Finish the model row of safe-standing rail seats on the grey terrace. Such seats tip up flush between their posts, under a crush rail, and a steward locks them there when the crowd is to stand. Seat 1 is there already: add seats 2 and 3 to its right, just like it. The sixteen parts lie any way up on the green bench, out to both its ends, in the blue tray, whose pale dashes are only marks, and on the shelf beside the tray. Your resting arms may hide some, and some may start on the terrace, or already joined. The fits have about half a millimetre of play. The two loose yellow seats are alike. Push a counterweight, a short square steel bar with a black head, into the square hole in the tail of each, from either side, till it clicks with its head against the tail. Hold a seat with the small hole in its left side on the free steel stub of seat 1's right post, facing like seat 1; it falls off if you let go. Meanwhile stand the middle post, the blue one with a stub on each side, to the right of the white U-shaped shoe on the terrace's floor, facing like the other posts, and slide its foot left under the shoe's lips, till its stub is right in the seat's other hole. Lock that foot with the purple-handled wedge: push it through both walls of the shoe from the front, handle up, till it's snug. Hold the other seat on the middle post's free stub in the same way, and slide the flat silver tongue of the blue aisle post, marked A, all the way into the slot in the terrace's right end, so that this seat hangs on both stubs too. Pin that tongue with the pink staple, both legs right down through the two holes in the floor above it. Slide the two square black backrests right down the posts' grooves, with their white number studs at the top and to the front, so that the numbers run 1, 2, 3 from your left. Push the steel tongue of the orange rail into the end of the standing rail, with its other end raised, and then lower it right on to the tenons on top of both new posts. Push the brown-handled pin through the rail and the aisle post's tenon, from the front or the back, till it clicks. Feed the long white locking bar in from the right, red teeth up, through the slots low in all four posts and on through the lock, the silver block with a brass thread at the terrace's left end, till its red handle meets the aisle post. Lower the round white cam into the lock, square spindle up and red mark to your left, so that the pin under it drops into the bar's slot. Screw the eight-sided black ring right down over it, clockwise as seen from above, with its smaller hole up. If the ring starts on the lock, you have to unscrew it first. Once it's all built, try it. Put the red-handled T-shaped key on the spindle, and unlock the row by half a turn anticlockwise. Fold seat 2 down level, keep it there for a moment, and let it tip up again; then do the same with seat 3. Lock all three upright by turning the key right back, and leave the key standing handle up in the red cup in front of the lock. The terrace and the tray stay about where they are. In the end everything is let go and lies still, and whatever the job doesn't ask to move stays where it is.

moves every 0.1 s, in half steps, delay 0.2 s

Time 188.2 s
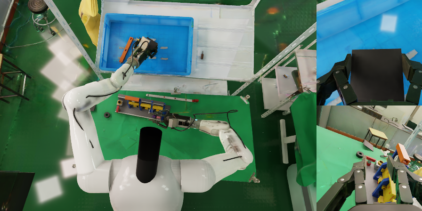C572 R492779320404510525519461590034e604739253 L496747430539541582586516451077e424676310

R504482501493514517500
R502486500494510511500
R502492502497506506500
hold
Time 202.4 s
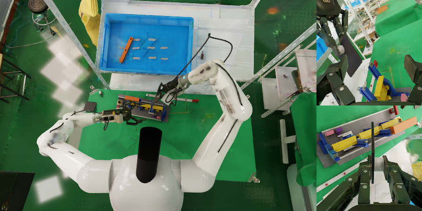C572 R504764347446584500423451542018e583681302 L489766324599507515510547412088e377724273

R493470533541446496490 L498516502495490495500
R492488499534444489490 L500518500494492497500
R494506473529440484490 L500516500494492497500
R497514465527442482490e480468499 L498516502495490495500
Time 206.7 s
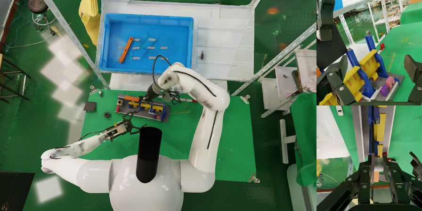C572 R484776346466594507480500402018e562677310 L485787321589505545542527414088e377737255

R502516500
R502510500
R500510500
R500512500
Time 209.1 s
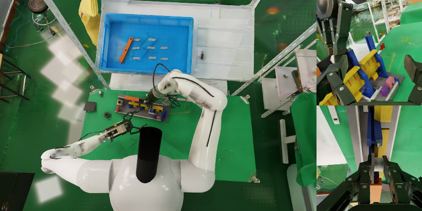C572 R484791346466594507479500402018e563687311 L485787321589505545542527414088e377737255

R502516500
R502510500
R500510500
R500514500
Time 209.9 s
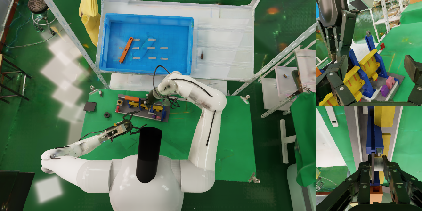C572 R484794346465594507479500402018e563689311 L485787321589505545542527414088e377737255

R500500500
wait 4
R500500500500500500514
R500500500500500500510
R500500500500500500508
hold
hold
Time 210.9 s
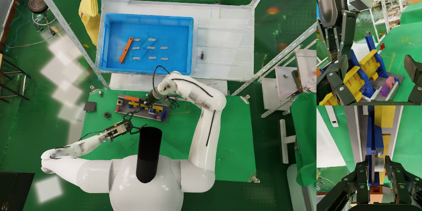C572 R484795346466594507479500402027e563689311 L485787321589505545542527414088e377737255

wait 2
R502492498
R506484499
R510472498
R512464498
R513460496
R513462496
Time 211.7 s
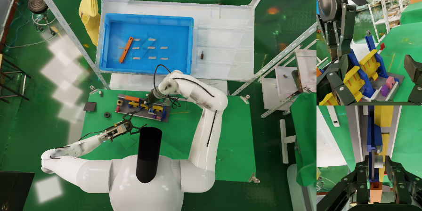C572 R486790346466594507479500402027e565686311 L485787321589505545542527414088e377737255

R509478497
R502492500
hold
hold
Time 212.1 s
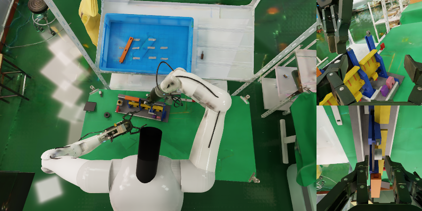C572 R488785345466594508479500402027e566683310 L485787321589505545542527414088e377736255

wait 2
L461516516485498506507
L424534533470498510507
L402540544467496515505
L405538538469498516500
L406536534469496516500
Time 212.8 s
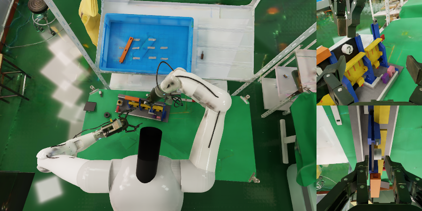C572 R488785345466594507479500402027e566683310 L473792327588517545543512411094e374730257

L408534533469494518500
L408534531469490518500
L406534532471488518500
L409536529469488518500
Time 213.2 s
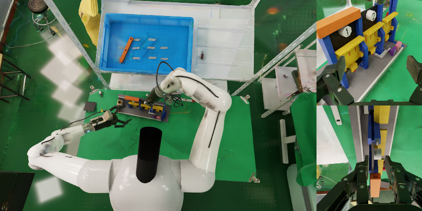C572 R488785345466594507479500402027e566683310 L455799334583536542547495412094e370720260

L411534529471488518500
L413532527473486518500
L414530523471484516500
L416530522473484518500e502482514
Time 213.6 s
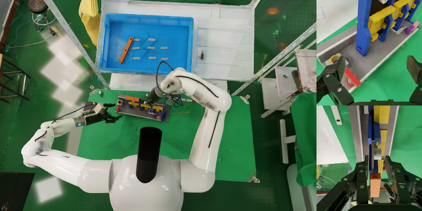C572 R488785345466594507479500402027e566683310 L438806339574555539557481420094e369713263

L422528521473486518500e505484519
L424526521475484518500
L428524520475482518500
L429524516475482520500
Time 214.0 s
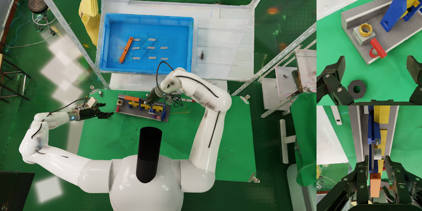C572 R488785345466594507479500402027e566683310 L421812343562571535570472434094e370708267

L429522518477484521500
L431520516479482521500
L436518511477482521500
L436516511478482523500
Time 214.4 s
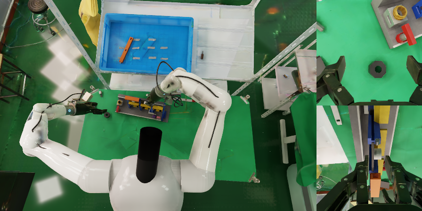C572 R488785345466594507479500402027e566683310 L406817346546584528582471451094e373703275

L440514509478482523500
L440512507480482525500
L443510506480482525500
L445508504482482526500
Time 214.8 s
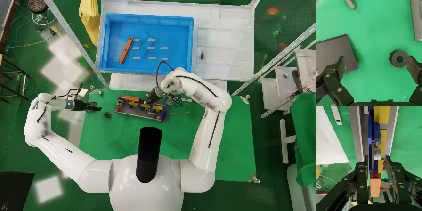C572 R488785345466594507479500402027e566683310 L395820348531593521591477466094e378699283

L447506500484480526500
L456504499486484524500
L461502502489488523500
L472500500492492515500
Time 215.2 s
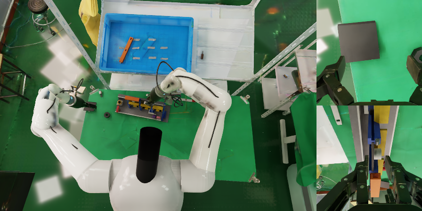C572 R488785345466594507479500402027e566683310 L383822348509599511599492485094e386695293

L480500497494494511500
L487502494497496506500
L496500499
L496498501
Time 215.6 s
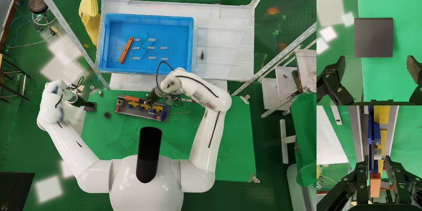C572 R488785345466594507479500402027e566683310 L379822348501600507599500490094e391695297

L496500501
L496500501
hold
hold
hold
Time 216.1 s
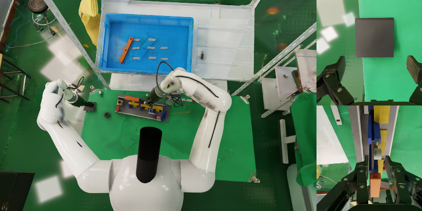C572 R488785345466594507479500402027e566683310 L379822348501600507599500489094e391695297

L500518502502500502500
L499536506506500503500
L497542504
L494536501
L499530504
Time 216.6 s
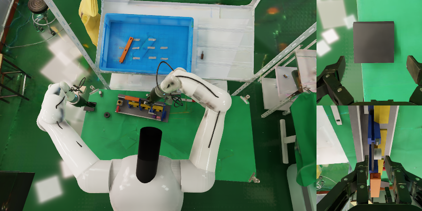C572 R488785345466594507479500402027e566683310 L379828349499600509599502489094e391696297

L505516505
L504512503
L503514505
L504516503
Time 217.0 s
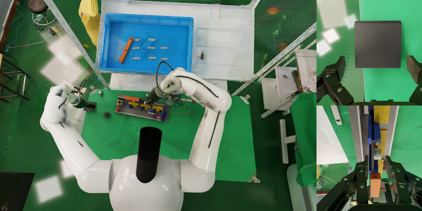C572 R488785345466594507479500402027e566683310 L378832349499600509599502490094e392700298

L506514503
L505514505
L503514505
L504510503
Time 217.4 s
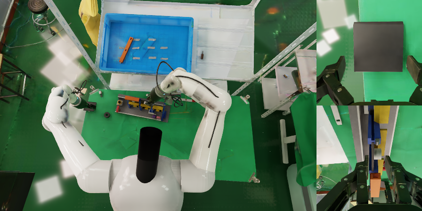C572 R488785345466594507479500402027e566683310 L378835349499600509599502490094e392702298

L504504501
L506500503
L504500503
L504500503
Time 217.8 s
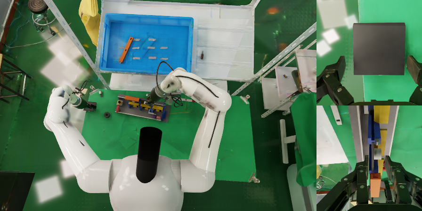C572 R488785345466594507479500402027e566683310 L378836349499600509599502490094e393704298

L504500503
hold
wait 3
L502500500500500500460
L502500500502500500460
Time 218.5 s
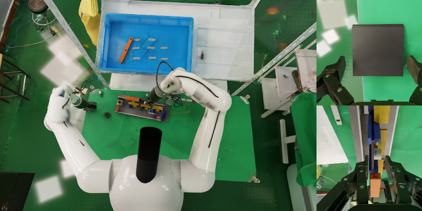C572 R488785345466594507479500402027e566683310 L378836350499600509599502490094e393704298

L500500500502500500460
L494498499500500500460
L492498499500500500460
L502500498500500500460
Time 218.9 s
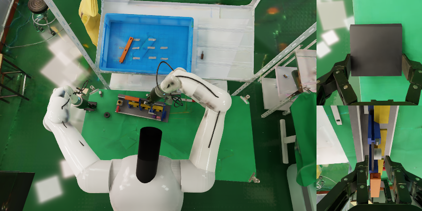C572 R488785345466594507479500402027e566683310 L378836350499600510599502489076e392703298

L502500500
L496498501
L496492499
L500488498
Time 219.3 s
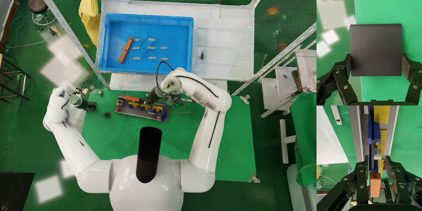C572 R488785345466594507479500402027e566683310 L379836350500600510599502489076e392703298

L496466501
L496446501
L496438501
L498440498
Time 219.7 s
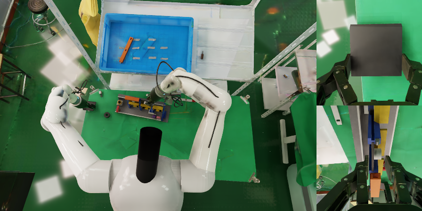C572 R488785345466594507479500402027e566683310 L379830350499600510599502489076e391699297

L498464498
L496488497
L497500493
L497500495
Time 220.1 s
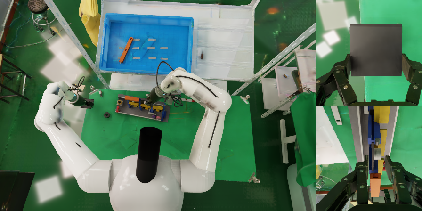C572 R488785345466594507479500402027e566683310 L379822350499599510599502489076e390692296

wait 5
R521478495500500500510 L538496488495488493490
R542458490500500500510 L574492477490476488490
R537468471485524508507 L601482485488478484490
R520492450467546515500 L606474498492482485490
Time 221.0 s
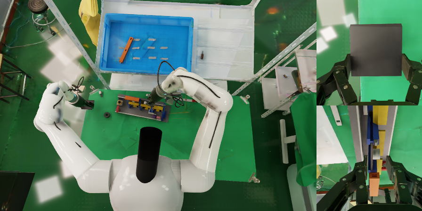C572 R492781344466594507480500402035e570683308 L385822347503600506600498499076e391691297

R516502446461552518500 L605466502492480485490
R517502452461554518500 L606460496492478483490
R518500462463556519500 L595458490491476480490
R519500468463554517500 L583458484491476480490
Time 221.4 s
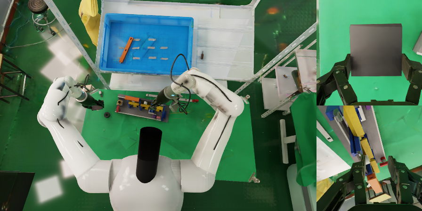C572 R495780335456590498448472419037e581684303 L405816345513599501598487516076e395688299

R524502477461556516500 L570462476489474482490
R525502482461556516500e557538460 L565462471487474482490
R530502486461556516500e555538456 L555466468487472480490
R532500489461556516500 L553466472487474480490e476506482
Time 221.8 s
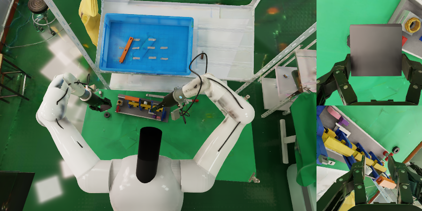C572 R499779330444582495426447458037e592690296 L420808340526597496590477536076e395685299

R537498495461556516500 L553468470485476480490
R541500496461556516500 L553470468485476478490
R547500497459556516500 L563468471485478476490
R551498496459556516500 L573464475486480474490
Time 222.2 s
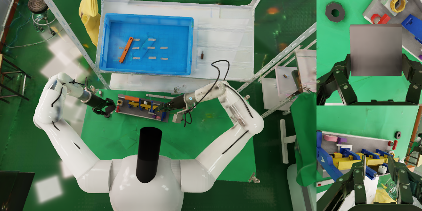C572 R506779328433574498426433506037e603695286 L431801333541591493578470555076e392686296

R555496496459556516500 L590462483488486472490
R559494495459556516500 L597460486488490472490
R566490494457556516500 L603460489490496472490
R568486492457556516500 L605460489492502474490
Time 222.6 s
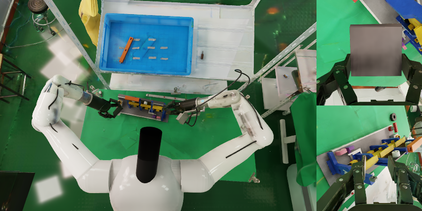C572 R517778327425566506447434553037e611697272 L447793329558581490564462566076e390689296

R571480486457554518500 L604458483491504476490
R573474483459554518500 L603456477491506476490
R578464479457556518500 L595452462487506476490
R577456475457554518500 L586446452485506478490
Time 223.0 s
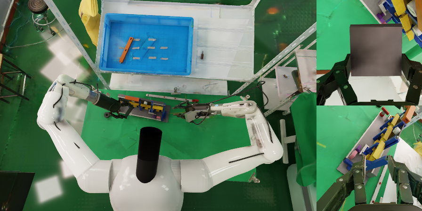C572 R531773325422560517483453587037e617696257 L467785326571569484559456568076e392692298

R575444471455554516500 L573438444481504481490
R573436469453552515500 L565430441477502480490
R565428469455550514500 L562424449474496484490
R559424468452550511500 L565424457471490490490
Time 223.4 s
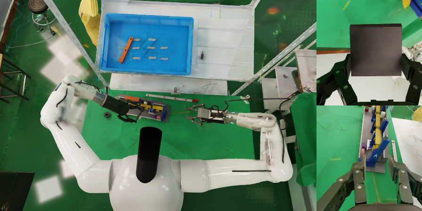C572 R545764320423558527520482596037e619694242 L480775317578557475554457572076e394694299

R545422472452546507500 L574432479477486494490
R536424479451544503500 L582442490482486499490
R516438488459548502500 L593452502490486502490
R505468493478526499500 L560474505496492501490
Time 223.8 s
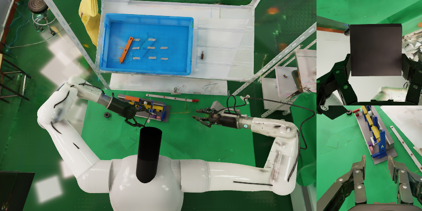C572 R555748315429563532554519582037e619694234 L495761309583547471546469583076e393690298

R505492493492504497500 L522492503
R507500497488494496500e499454510
R504476499468510497500e473334518 L544488503497494504490
R493464505449526492500e446272536 L575482513497490506490
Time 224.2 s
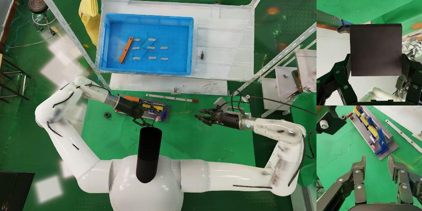C572 R557742314434567535566529569037e619690232 L504756309584547473543473586076e395684298

R481452519433538486500e416228576 L586478521499490504490
R450458537422542480500e385212630 L561490536502490502490
R417468552417542475500e353224682 L546494541506494501490
R387490566417540473500e326260716 L539498548506494501490
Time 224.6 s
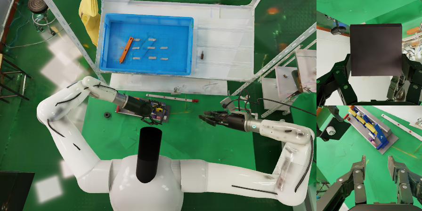C572 R563736311441573535578541548037e611670234 L518754312584550479537476590076e400680301

R372512568423538472500e310320726 L542496547504494501490
R401524542450522480500e365406660 L526498528
R462518508487500492500 L513498508
R506506499 L506498501
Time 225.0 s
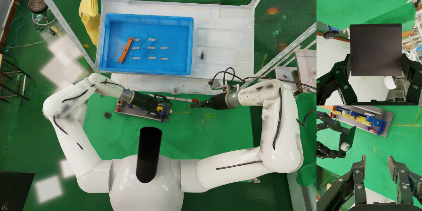C572 R546735322458590512591541509037e591639256 L524753321584551484534473590076e404679303

L504498499e496508499
L504498501e494508499
hold
hold
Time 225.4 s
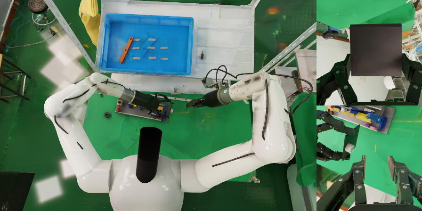C572 R546735322459590511591540509037e586637261 L524753321584551483534474590076e405679304

R476510515485516490500 L517498519502496498490
R449520531473530480500 L531500537504494499490
R434524533475528476500 L534500540504494501490
R442524526481524479500 L531498533
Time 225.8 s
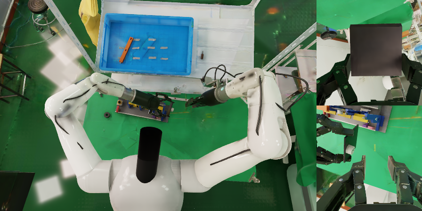C572 R544737324464593508593536498037e580636265 L526753324585551485532472591076e406680304

R457518520488518484500 L523498524502498500490
R468514511492512489500 L516498515
R485506504495506495500 L509498505
R494502499 L506498501
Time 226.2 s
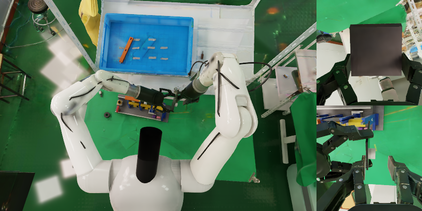C572 R533741329478598502595521477037e560634279 L531754330585552489530471591076e411680307

L503498496
L503498496
L503498496
hold
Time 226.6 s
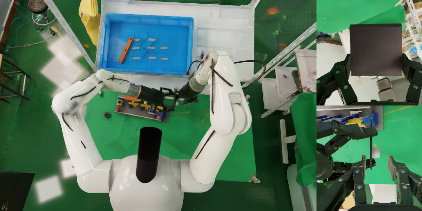C572 R532741329479598501595521476037e557634281 L531754331585552489530471591076e411680307

hold
hold
hold
R496514501
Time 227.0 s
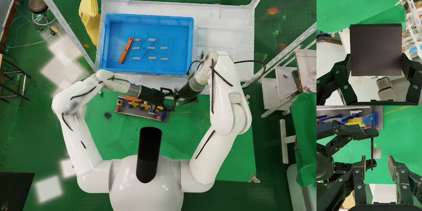C572 R532741329479598501595521476037e557634281 L532753330585552489530471591076e411680307

R492528501498500498500
R494522499
R496518499
R496520499
R496522499
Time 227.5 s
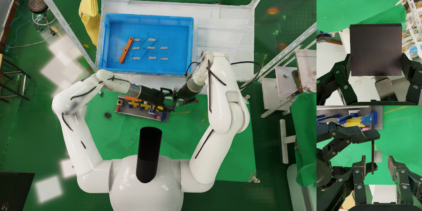C572 R531745329480598500595520476037e556635282 L532753330585552488530471591076e411680307

R498512500
R498510500
R498512502
R498514502
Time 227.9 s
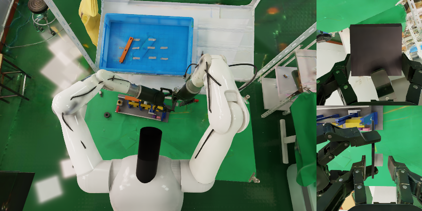C572 R530749329480598500595520476037e556635282 L532753330585552488530471591076e411680307

R498516500
R498516500
R498508500
hold
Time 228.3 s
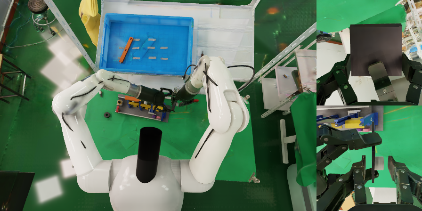C572 R530751329479598500595520476037e556635282 L532753330585552489530471591076e411680307

hold
hold
R500500500500500500463
R500500500500500500463
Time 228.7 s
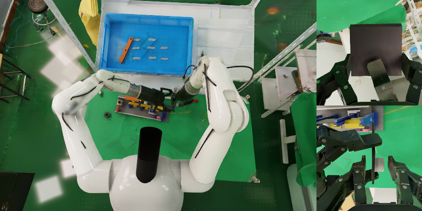C572 R530752329480598500595520476037e556635283 L532753330585552489530471591076e411680307

R500500500500500500475
R500500500500500500483
R500500500500500500483
R500500500500500500483
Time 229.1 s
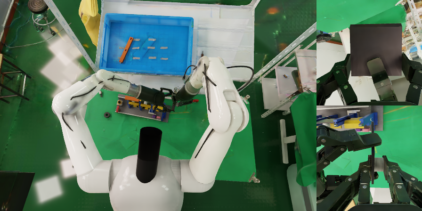C572 R530752329480598500595520476018e556635283 L532753330585552489530471591076e411680307

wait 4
L500500500500498500514
L500500500500498500513
L500500502500500500511
hold
hold
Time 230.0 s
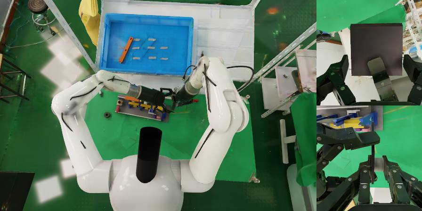C572 R530752329480598499595520476018e556635283 L532753331585552489529471591088e411680307

hold
hold
L494496501
L488492502
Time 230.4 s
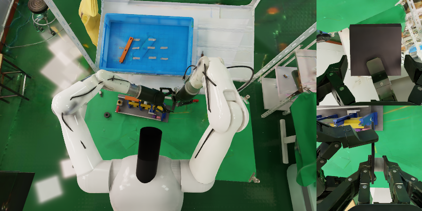C572 R530752329480598500595520476018e556635283 L532753330585552489530471591088e411680307

L475486504
L466480509
L464480509
L464480509
